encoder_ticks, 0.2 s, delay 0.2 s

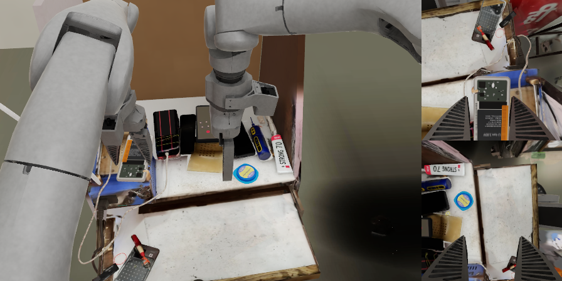R joints 40 -8 -125 -85 -107 52 -51, 495 1 251, 0 3 -100, -100 0 0, 94. L joints -35 -14 -161 -55 6 -65 29, 563 230 190, -1 0 -100, 9 100 -1, 75. Camera -64 49 906, 69 -2 -73, -5 -100 -2
2505,1962,626,1080,829,2636,1464,94,1651,1893,213,1418,2122,1311,2379,75

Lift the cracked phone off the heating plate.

2505,1962,626,1080,829,2636,1464,95,1666,1892,215,1417,2113,1330,2367,84
